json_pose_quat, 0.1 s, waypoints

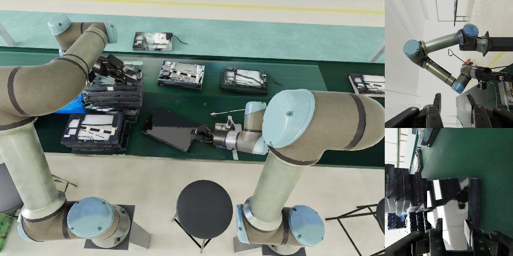R 384 13 62, 36 80 -47, -19 -43 -88, 36. L 480 264 315, -41 -91 0, 0 0 -100, 40. Camera -110 32 927, 52 0 -85, 3 -100 2
{"right": {"position": [0.384, 0.013, 0.062], "rotation": [0.502, -0.840, 0.177, -0.108], "gripper": 0.036}, "left": {"position": [0.480, 0.264, 0.315], "rotation": [0.147, -0.149, -0.692, 0.691], "gripper": 0.040}}

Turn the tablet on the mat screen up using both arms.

{"right": {"position": [0.373, -0.010, 0.092], "rotation": [0.504, -0.838, 0.180, -0.108]}, "left": {"rotation": [0.147, -0.149, -0.691, 0.692]}}
